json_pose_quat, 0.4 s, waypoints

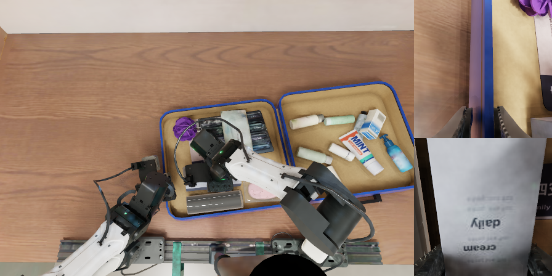R 202 13 35, -3 16 -99, 99 11 -1, 48. L 206 160 44, 64 -16 -75, 13 -94 31, 15. Camera 18 16 914, 34 2 -94, 1 -100 -2
{"right": {"position": [0.202, 0.013, 0.035], "rotation": [0.067, -0.663, -0.744, -0.050], "gripper": 0.048}, "left": {"position": [0.206, 0.160, 0.044], "rotation": [0.125, 0.929, 0.115, 0.329], "gripper": 0.015}}

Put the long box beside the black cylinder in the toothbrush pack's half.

{"right": {"position": [0.201, 0.016, 0.033], "rotation": [0.070, -0.657, -0.749, -0.053], "gripper": 0.040}, "left": {"rotation": [0.126, 0.929, 0.115, 0.329], "gripper": 0.008}}
